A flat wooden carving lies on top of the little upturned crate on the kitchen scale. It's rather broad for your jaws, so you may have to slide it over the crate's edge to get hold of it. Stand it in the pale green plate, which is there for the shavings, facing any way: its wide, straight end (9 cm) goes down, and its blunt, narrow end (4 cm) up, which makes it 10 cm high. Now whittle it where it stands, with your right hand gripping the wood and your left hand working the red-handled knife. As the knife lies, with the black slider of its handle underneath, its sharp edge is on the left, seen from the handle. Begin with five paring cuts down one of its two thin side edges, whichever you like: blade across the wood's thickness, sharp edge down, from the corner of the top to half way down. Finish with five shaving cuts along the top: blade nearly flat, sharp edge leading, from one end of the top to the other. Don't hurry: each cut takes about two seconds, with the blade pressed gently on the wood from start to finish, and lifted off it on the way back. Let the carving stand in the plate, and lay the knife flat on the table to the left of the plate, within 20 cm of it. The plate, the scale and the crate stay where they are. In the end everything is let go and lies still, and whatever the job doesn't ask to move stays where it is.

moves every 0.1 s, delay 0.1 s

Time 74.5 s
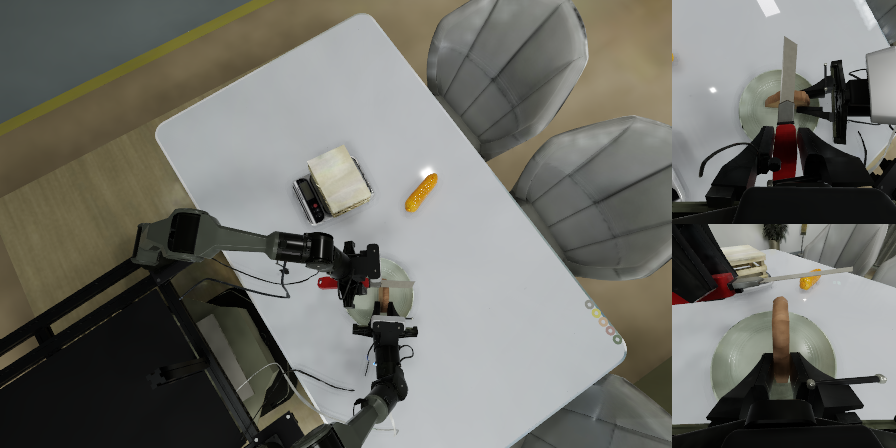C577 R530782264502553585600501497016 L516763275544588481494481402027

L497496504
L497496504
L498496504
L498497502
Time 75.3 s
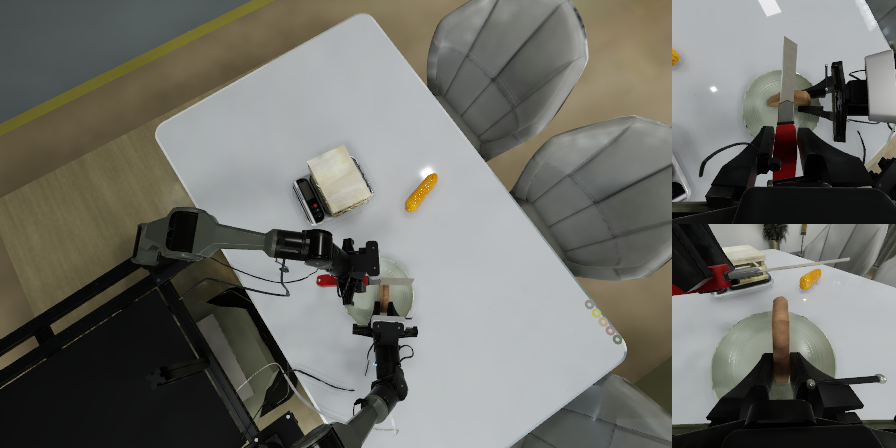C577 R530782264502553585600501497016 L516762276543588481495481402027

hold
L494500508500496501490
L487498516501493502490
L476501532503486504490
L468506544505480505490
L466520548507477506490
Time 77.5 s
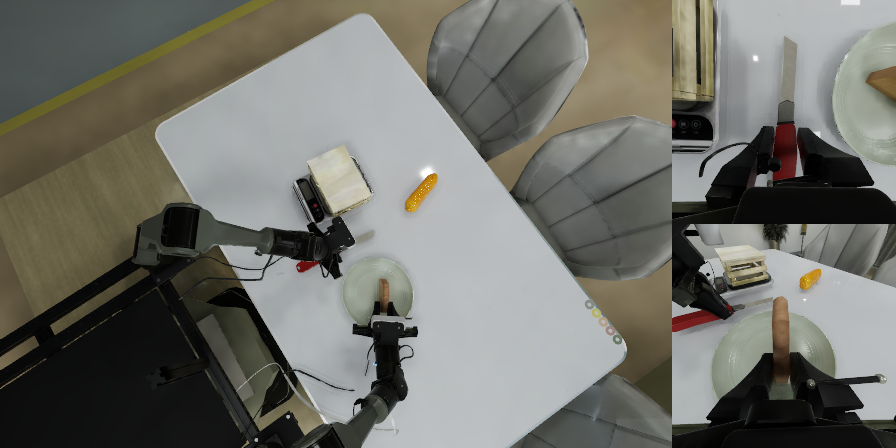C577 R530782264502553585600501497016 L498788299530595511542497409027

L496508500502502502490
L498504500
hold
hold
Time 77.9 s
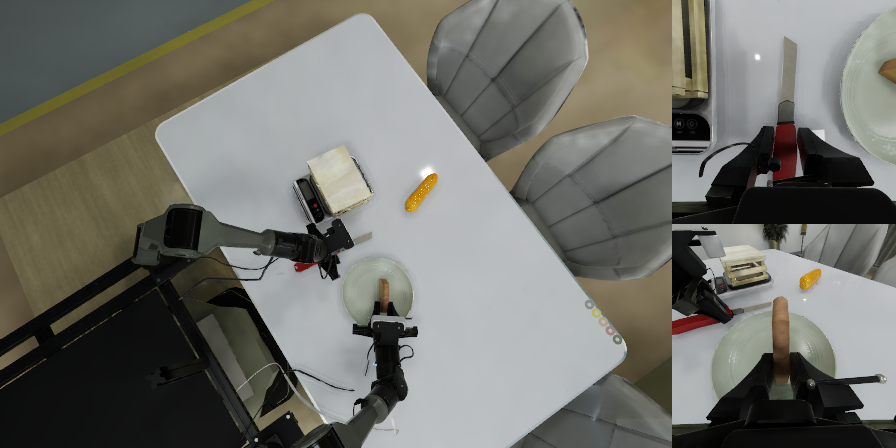C577 R530782264502553585600501497016 L497790299528595512541500409027

hold
L500502500
L500505500
L500506500
L499506500
R500500500500500500518 L498506500500499501514
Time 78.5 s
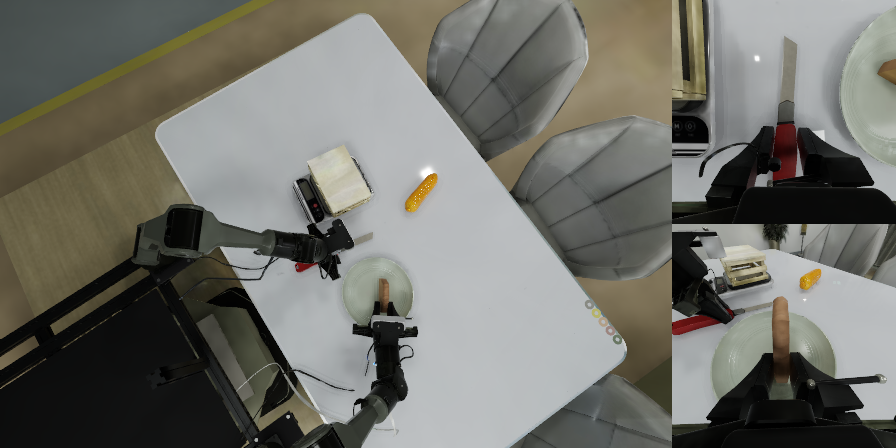C577 R530782264502553585600501497016 L498791299529595512540500408027

R500500500500500500518 L498506500500499501513
R500500500500500500514 L497506500500499502511
L498503500
L498503500
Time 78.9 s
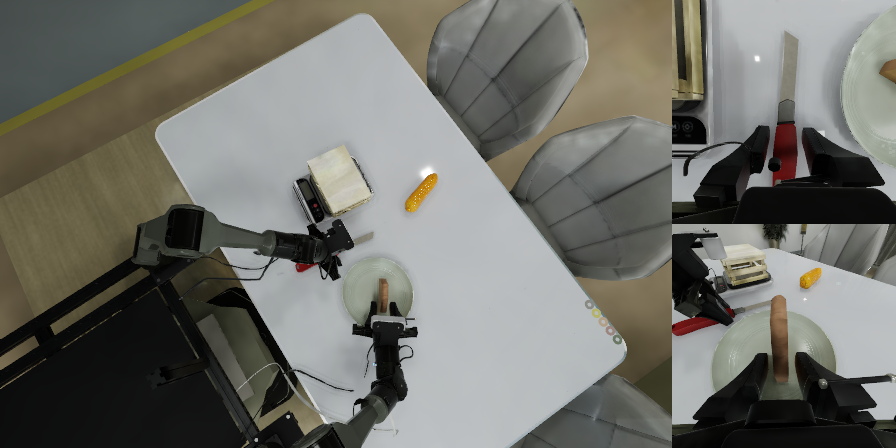C577 R530782264502553585600501497032 L498791299529595513540500408039

L498503500
R500499500501500500517 L498503500500499501511
R500499500501500500517 L498503500500499501510
R500500500501500500509 L498503501500499501505
L498503502
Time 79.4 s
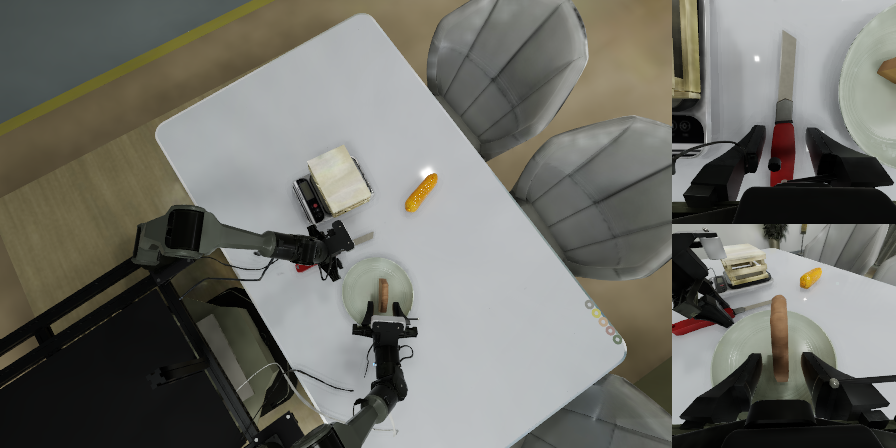C577 R530782264502553585600501497049 L498791298529595513540500408049

L498503502
L498502502
R500490486 L498495501
R499482472 L498488501
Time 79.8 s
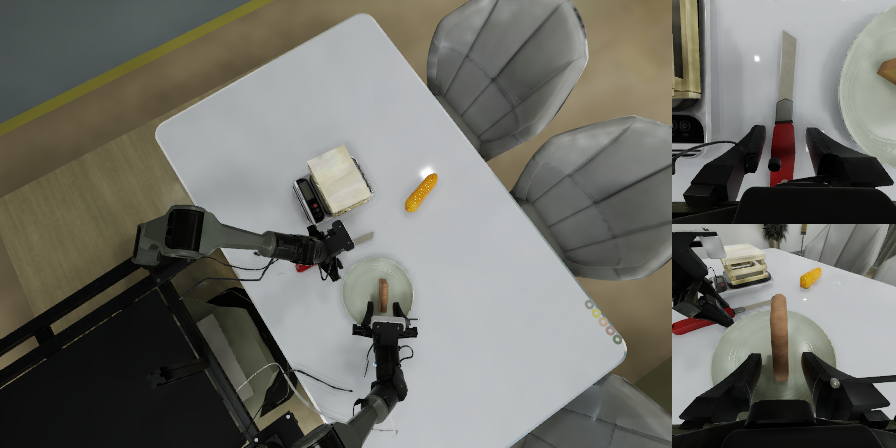C577 R530783264502553585600501497049 L498791298529595513540500409049

R499472465 L496472501
R498464466 L495457499
R497468474 L485444495
R496475480 L475437492499501496500
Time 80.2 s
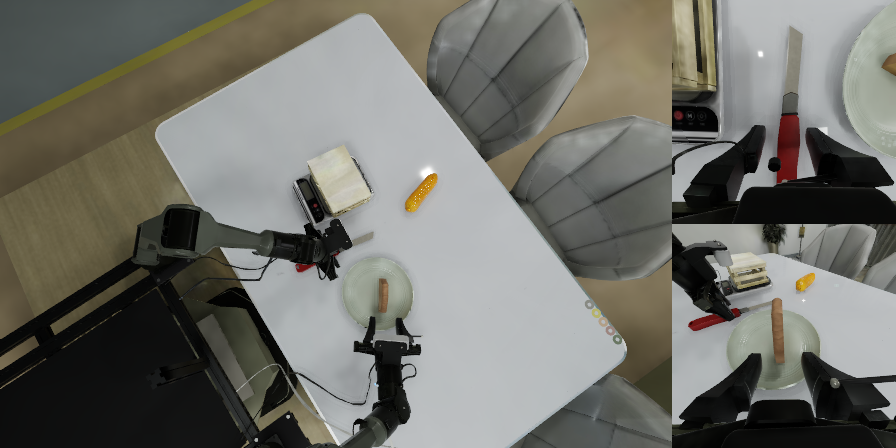C577 R530774253503552585600501496049 L495787299524596514541503409049

R497486489 L469444491499501497500
R498494495 L468454490
R499498498 L474467491
L481474493
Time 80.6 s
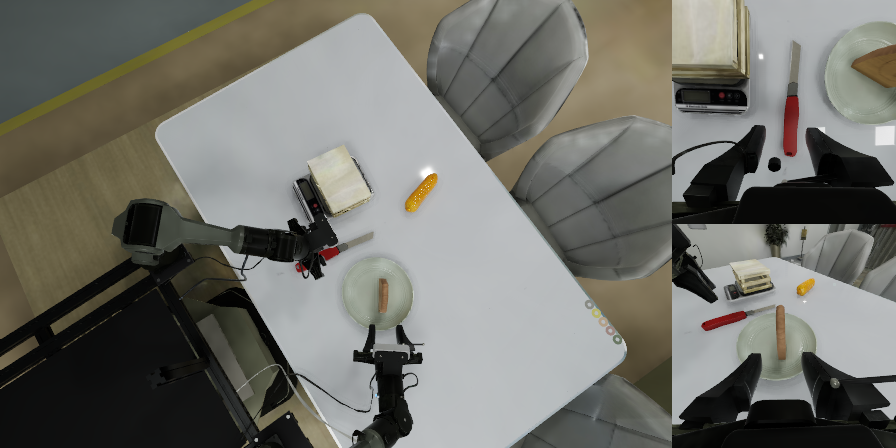C577 R530770250502552586600501497049 L486770297526595514541502409049

L489483495
L495490496
L498494496
L499495496
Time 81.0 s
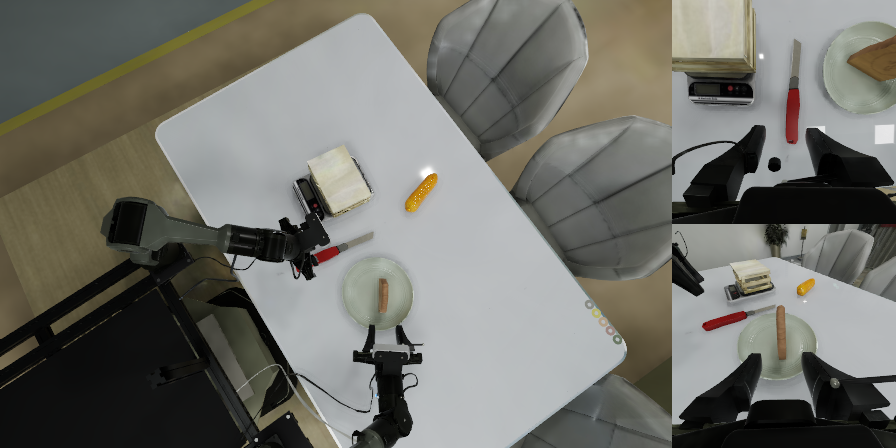C577 R529769250502552586600501497049 L482766297526595514541502409049

L500495496
L500494496
L500495497
L500497498
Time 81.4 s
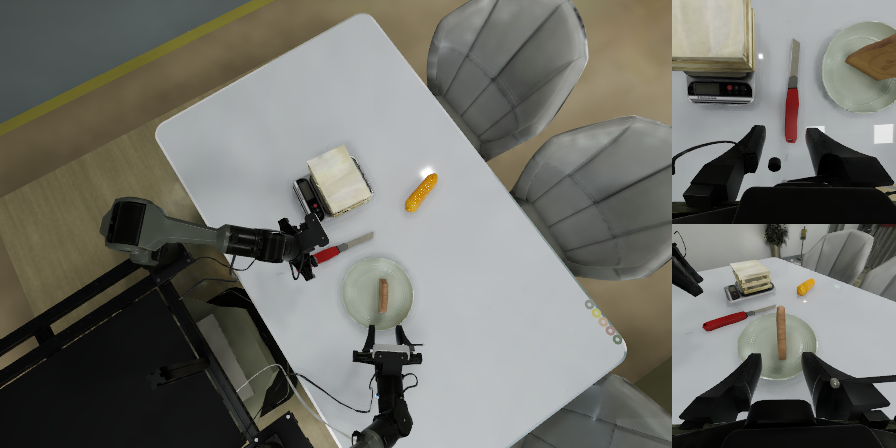C577 R529769250502552586600501497049 L482765296527595513541501409049

L501498499
hold
hold
hold
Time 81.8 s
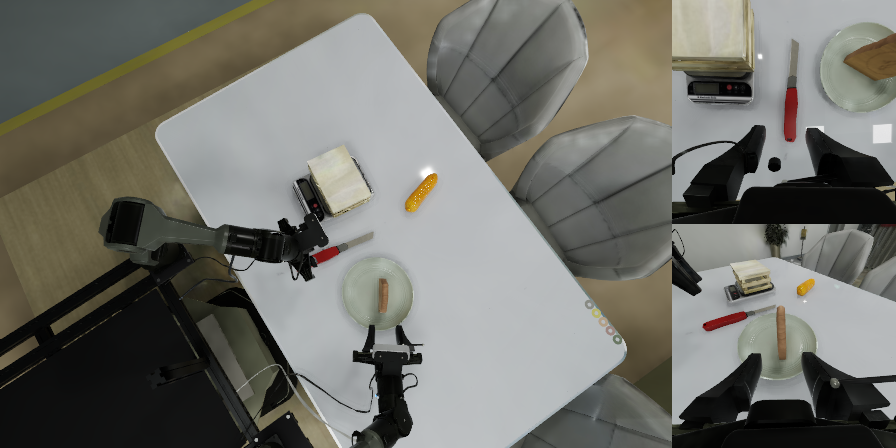C577 R529769250502552586600501497049 L482765296527595513541501409049

hold
hold
hold
hold
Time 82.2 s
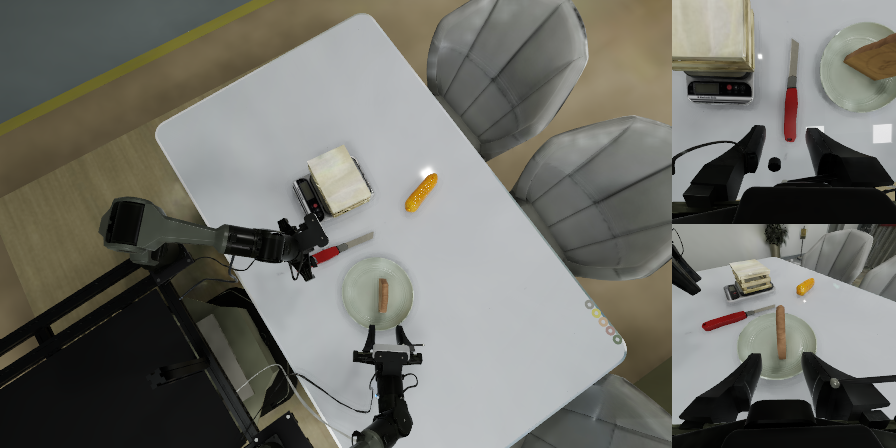C577 R529769249502552585600501497049 L482765296527595513541501409049

hold
hold
hold
hold
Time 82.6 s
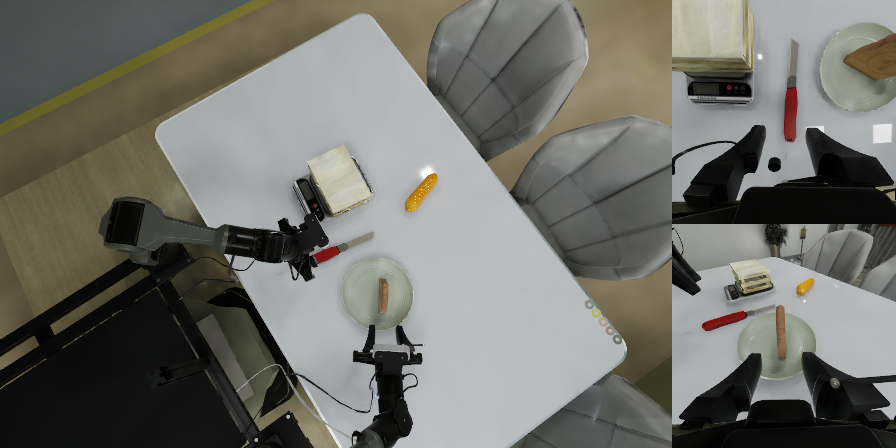C577 R529769249502552585600501497049 L482765296527595513541501409049

hold
hold
hold
hold
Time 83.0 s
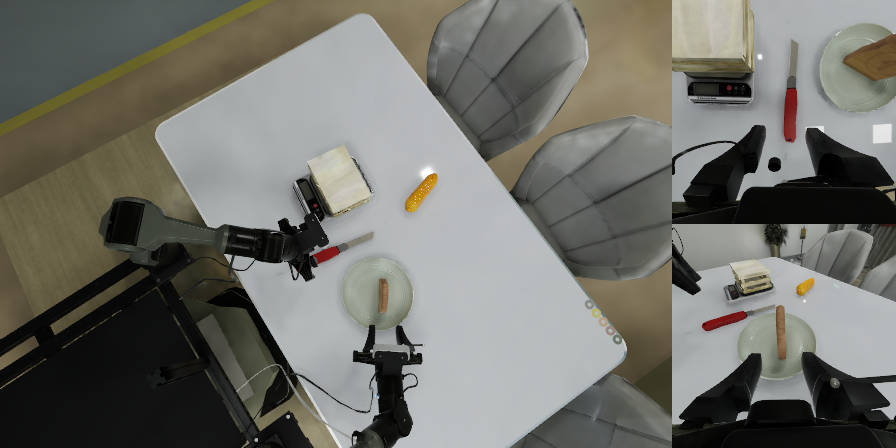C577 R529769249502552585600501497049 L482765296527595513541501409049

done
